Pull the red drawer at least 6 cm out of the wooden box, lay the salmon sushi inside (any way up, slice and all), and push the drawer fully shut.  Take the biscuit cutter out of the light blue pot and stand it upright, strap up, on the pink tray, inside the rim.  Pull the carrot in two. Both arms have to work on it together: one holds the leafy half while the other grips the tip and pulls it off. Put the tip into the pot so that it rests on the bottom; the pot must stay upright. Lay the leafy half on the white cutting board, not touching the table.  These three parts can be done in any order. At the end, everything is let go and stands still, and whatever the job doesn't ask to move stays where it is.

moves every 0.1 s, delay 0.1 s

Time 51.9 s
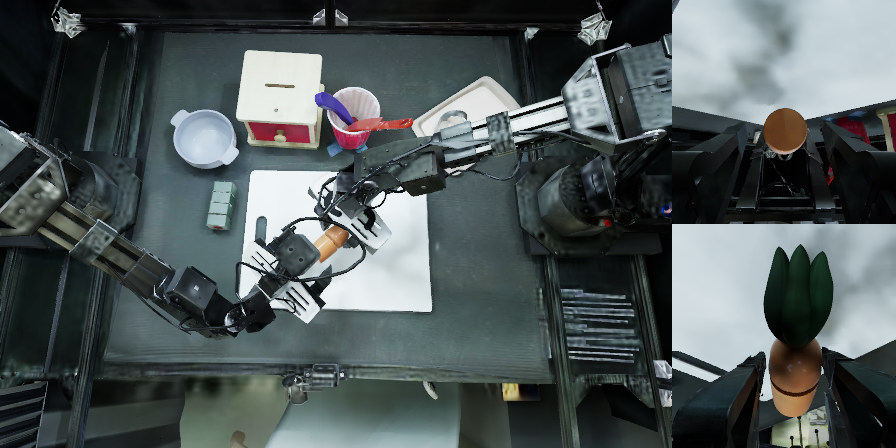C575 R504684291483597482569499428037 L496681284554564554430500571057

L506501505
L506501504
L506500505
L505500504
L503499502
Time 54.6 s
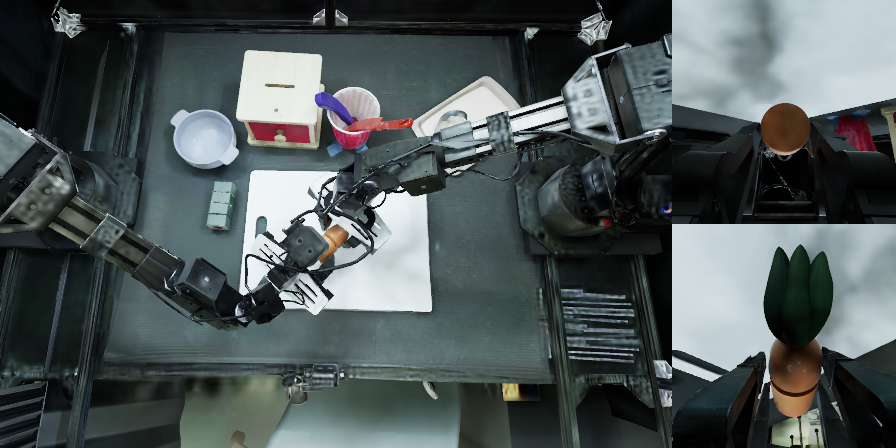C575 R504684291483597482569499428037 L499681286554564554429500571036

L476500492498502503490
L475495505497503504490
L476489519495502504490
R500503501 L475488528495503504490
R500504500 L475488534494502505490
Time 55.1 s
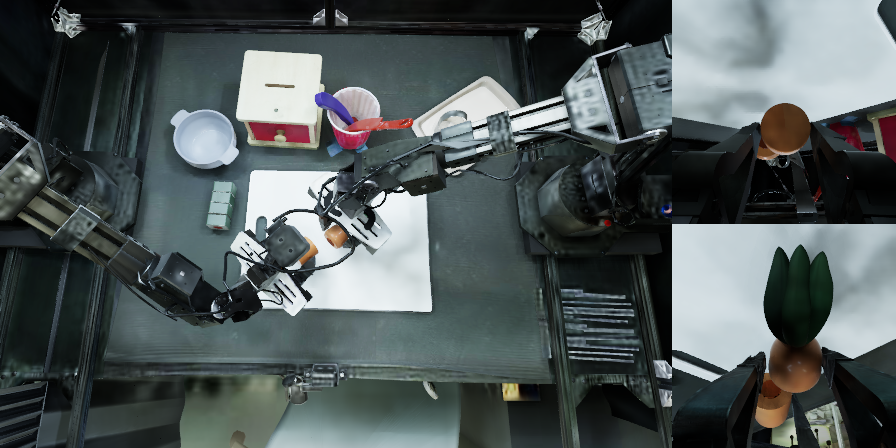C575 R504684291483597482569499428037 L490680287553569550433498574036

R500510500 L474490535495503506490
R500516499 L474491534494503505490
R500522500 L473491533494502505490
R501525499 L473492533495502505490
R501524500 L473493533495502506490
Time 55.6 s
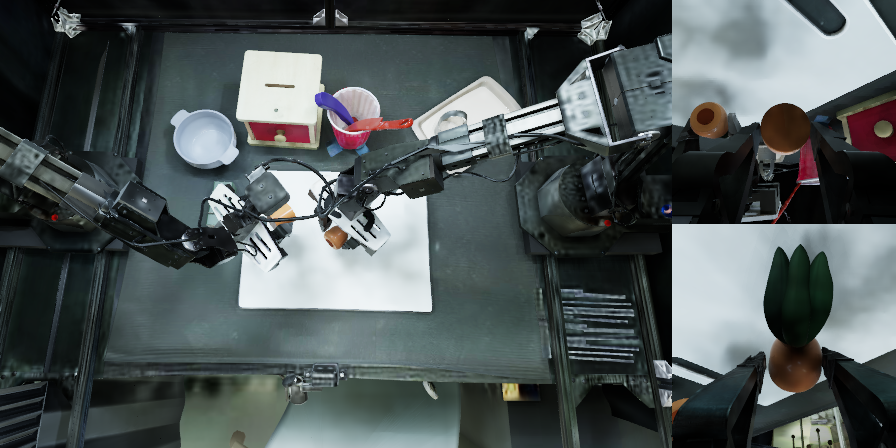C575 R504687291482597483569500427037 L480676302550576542437498578036

R502522499 L473494533495503506490
R502517499 L473495532494502506490
R502514500 L473495531494502505490
R502511499 L471499530494501505490
R502508500 L470502529494502505490
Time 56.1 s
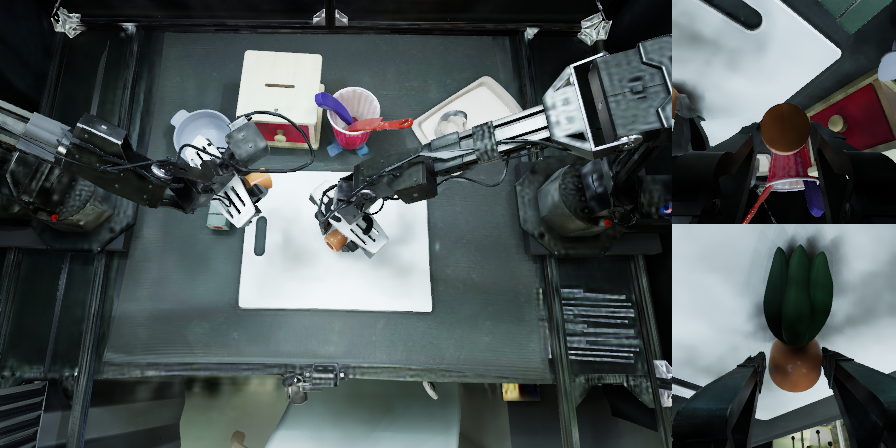C575 R504693291482597483569500427037 L470672316545583534442497582036

R502507500 L470504528494502505490
R502506499 L469506528494501505490
R502506500 L469506526494501505490
R501506500 L469507525495501505490
R501505500 L469507524495500505490
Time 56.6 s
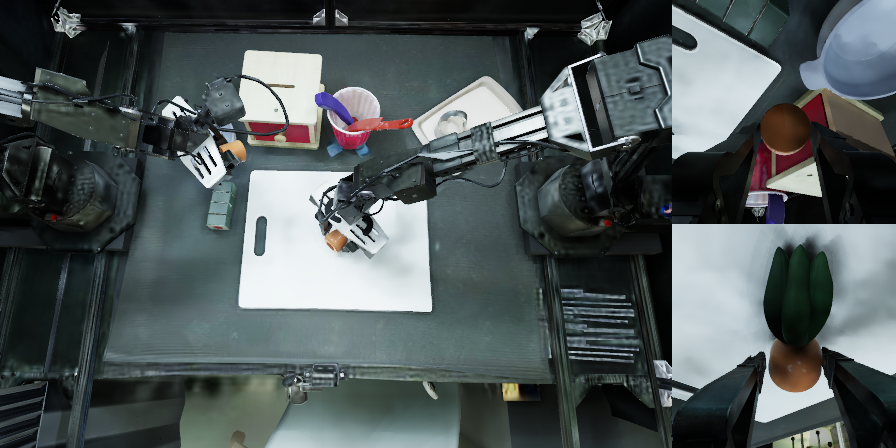C575 R504693291483597483569499428037 L457672329540588527448498585036

R501503500 L473507521495500504490
L479506516495500503490
L482506512495500502490
L485506509496500502490
L487506508496499502490
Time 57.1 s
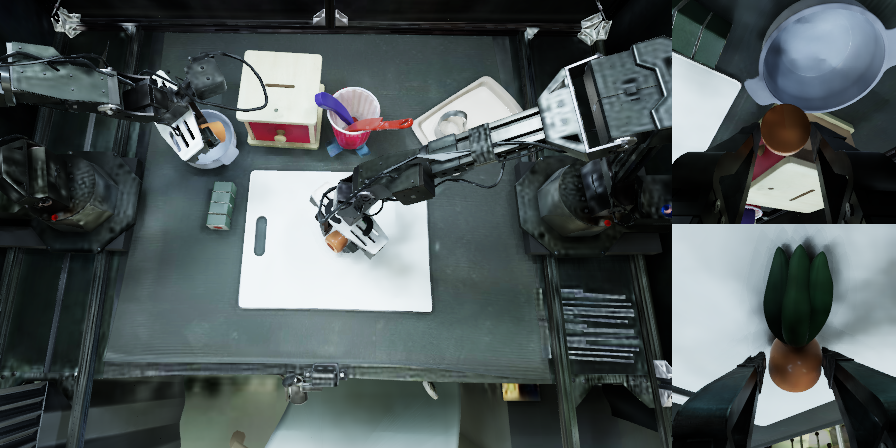C575 R504694291483597483569499428037 L448673339536591522451498587036

L489506506497499502490
L490505505497499502490
L492505503
L493504502
L493505502
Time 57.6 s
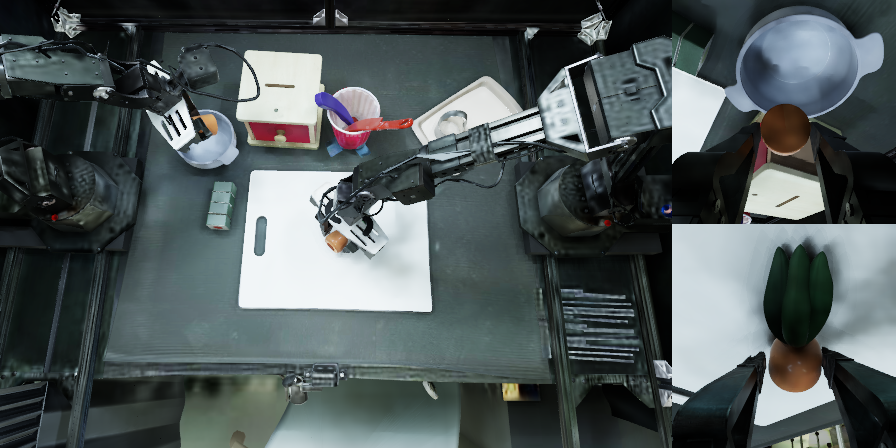C575 R504694291483597482569499428037 L444674342534592520451499587036

L493505503498500501490
L493505503497499502490
L496505500497499501490
L498504498
L499504498
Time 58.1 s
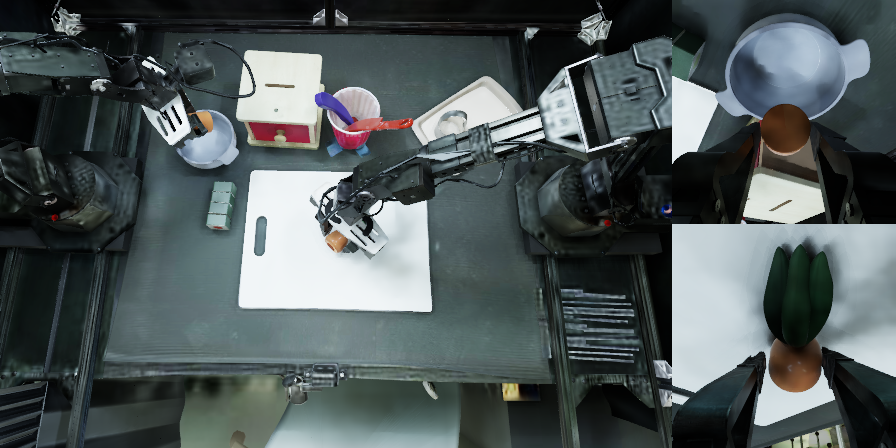C575 R504694291483597482569499428037 L442674344533592519452499588036

L499503499
L499504499
L499503499
L499503499
L500502499
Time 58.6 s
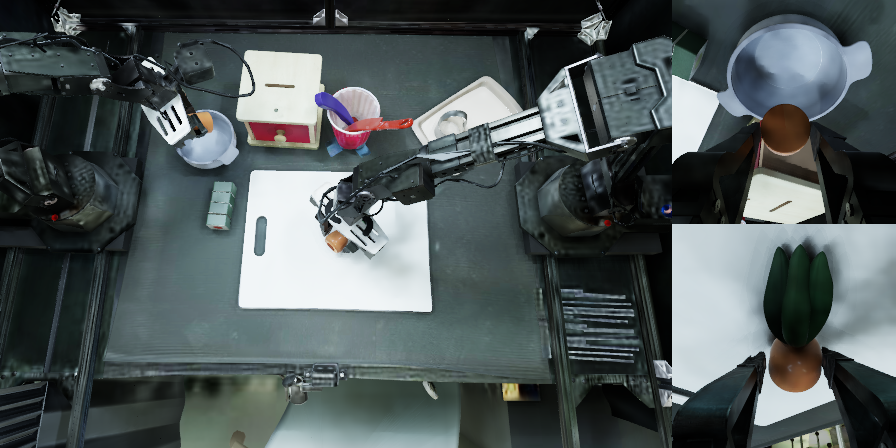C575 R504694291483597482569499428037 L442674344534592518451500587036

hold
L499502499
hold
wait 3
R500500500500500501514 L500504500
L500508500
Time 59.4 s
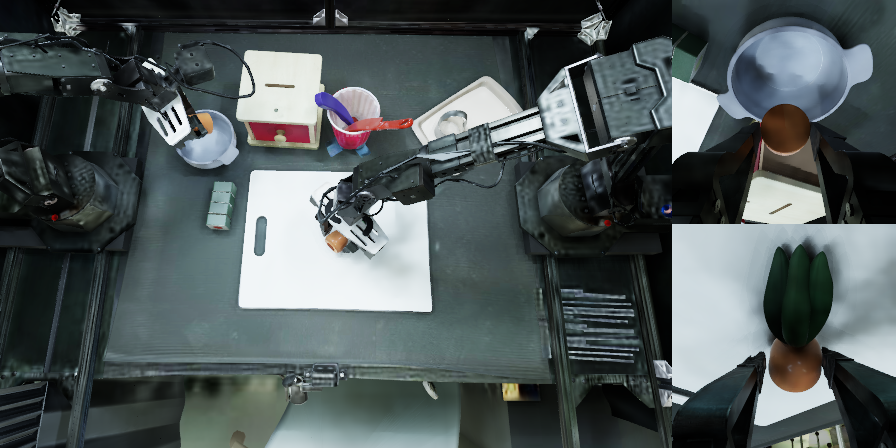C575 R504694291483597482569499428038 L442675344533593518451500587036

R500500499500500501513 L500516500
R500498500 L500522500
R499496499 L500524500
R500497499 L499525500
R499484499 L500525500
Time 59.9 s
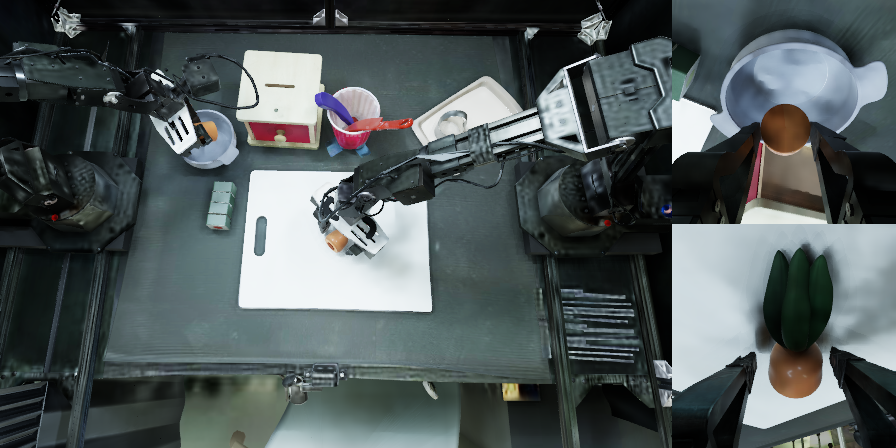C575 R504695292483597483569499427051 L442683343533593518452501588036

R499472499 L500525501
R498462499500500501508 L499518501
R495461499500500502508 L499511501
R495464498 L498507500
R495469498 L499505500
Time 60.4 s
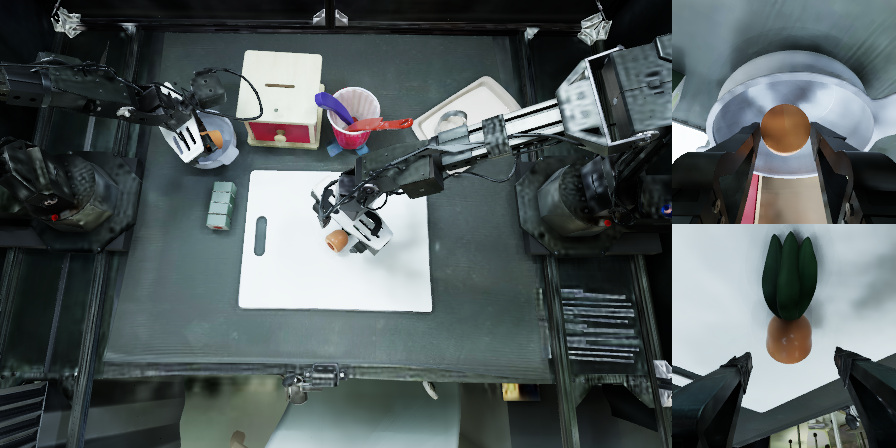C575 R505686292485597483570498428058 L442691343533593518452501588036

R495473499 L499504500
R495479499 L499503500
R495482499
R495482499
R495482498
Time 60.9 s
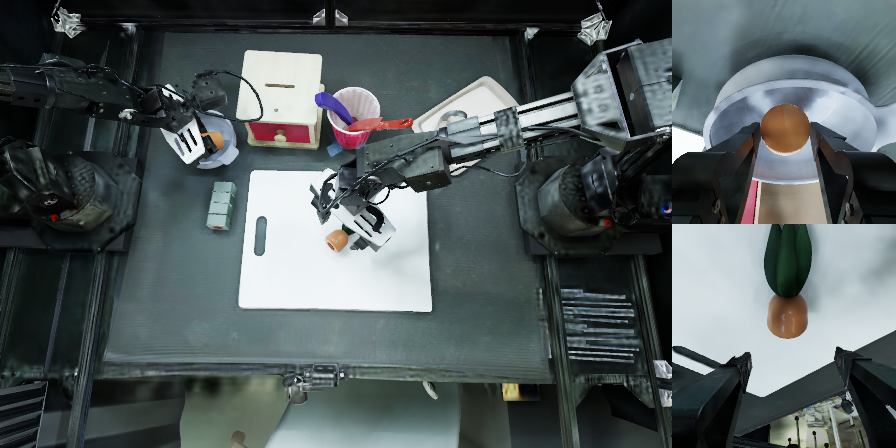C575 R505680292485597483570498428059 L442692343533593518452501587036

R495482498
R495482499
R496482499
R496485498
R495488499
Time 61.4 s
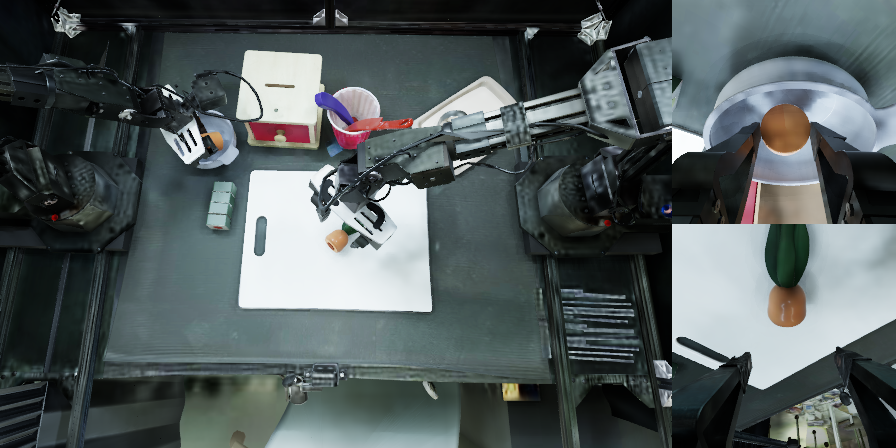C575 R505676292485597483570498428059 L442693343533593518451501587036

R495490499
R495490499
R495490499
R495490498
R497493499
R498496499
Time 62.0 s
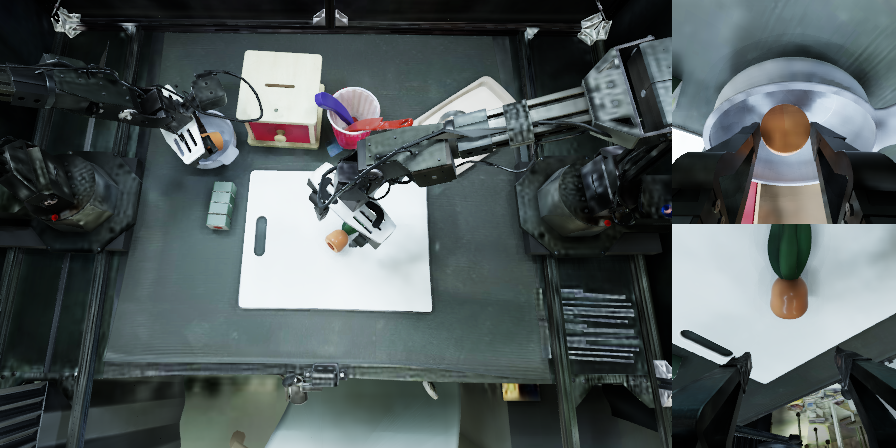C575 R504674292483597483569499428059 L442693343533593518451501587035

R499498499
hold
hold
L500500500500500500514
L500500501501500500511
L500500501500500500508
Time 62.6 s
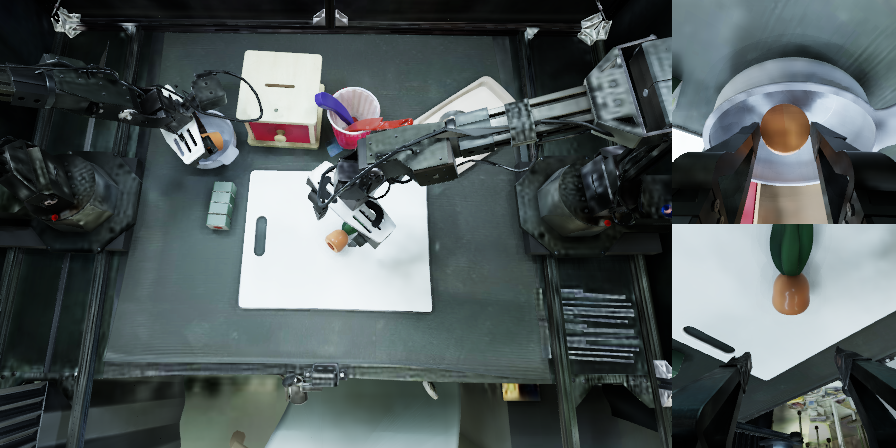C575 R504673292483597483569499428059 L442693343533593518451501587041

hold
hold
hold
L500493500
L500487500
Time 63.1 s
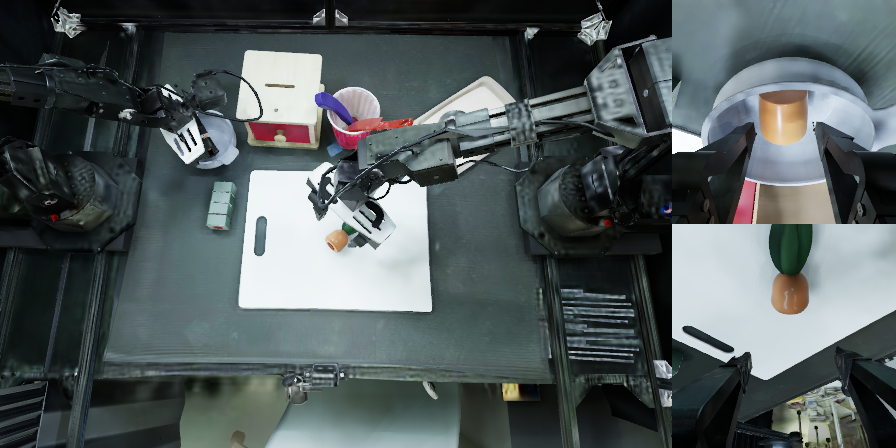C575 R504673292483597483569499428059 L442693343533593518451500587045

L501470500
L504457501
L504450501501500499512
L505448500501500499512
L505458500501501499511
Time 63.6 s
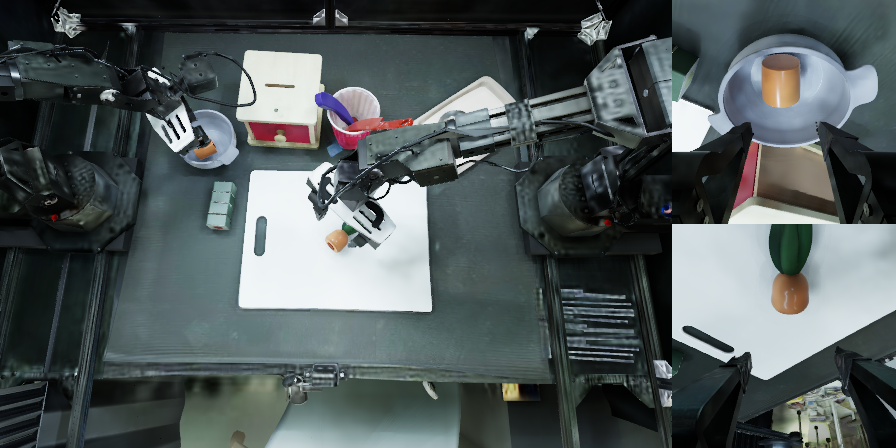C575 R504673291483597483569499428059 L441679344531593518450500587053

L505468499500501498505
L505481499
L505489499
L505494500
L505495500
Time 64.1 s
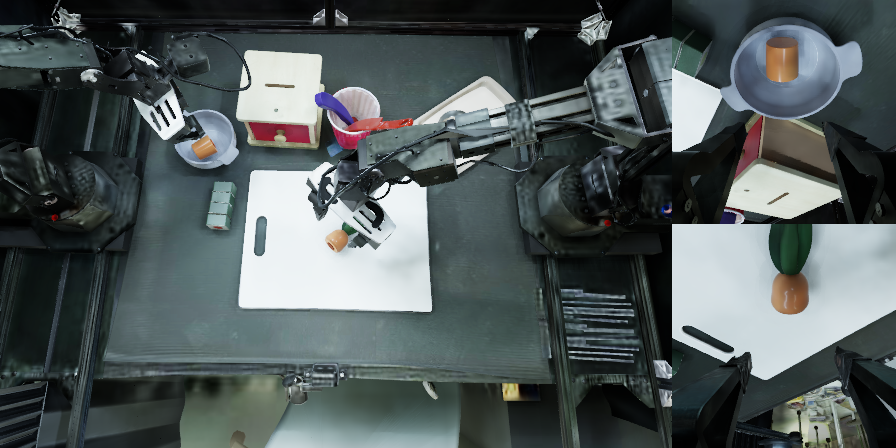C575 R504673291483597483569499428059 L441670343532593518450500587060

L506494500
L505494501
L504496500
L502497500
L501499499
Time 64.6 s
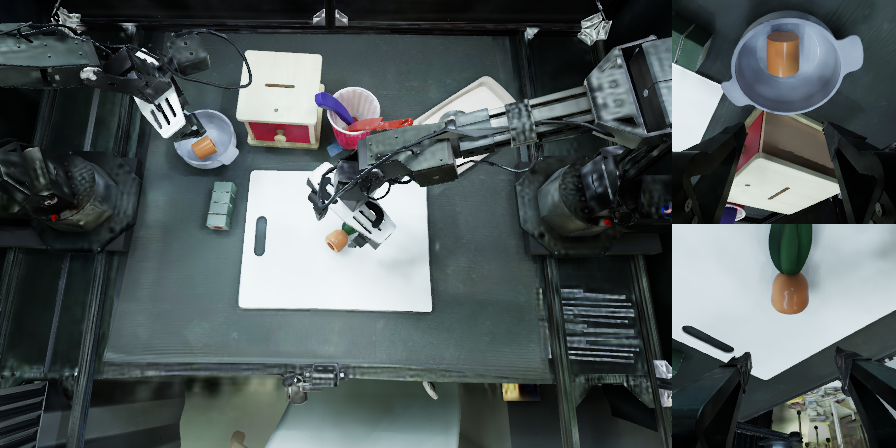C575 R504673291483597483569499428059 L442669344533593518450501587060

hold
hold
hold
hold
hold
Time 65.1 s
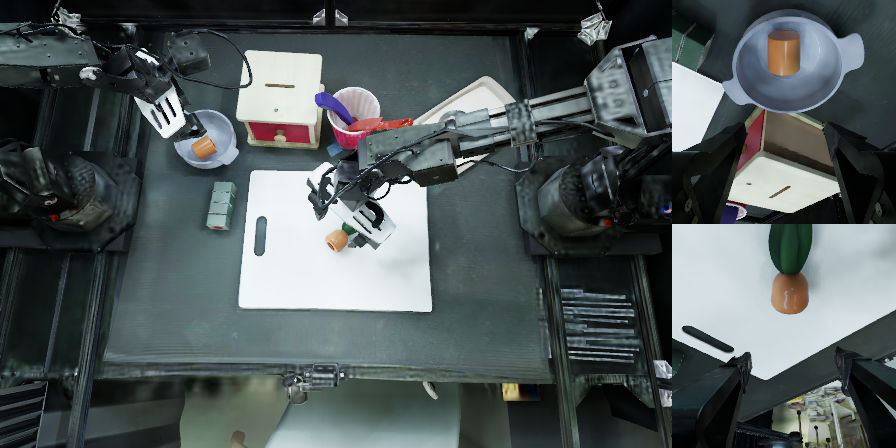C575 R504673291483597483569499428059 L442669344533593518451501587060

hold
hold
hold
hold
hold
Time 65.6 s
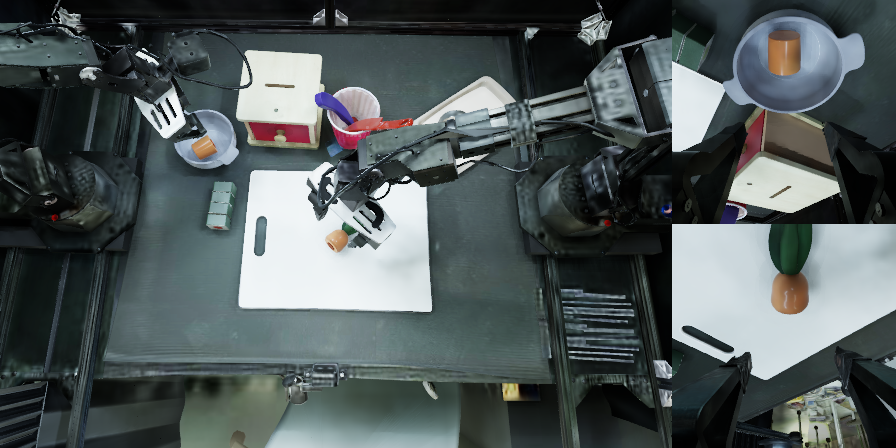C575 R504673291483597483569499428059 L442669343533593518451501587060

hold
hold
hold
hold
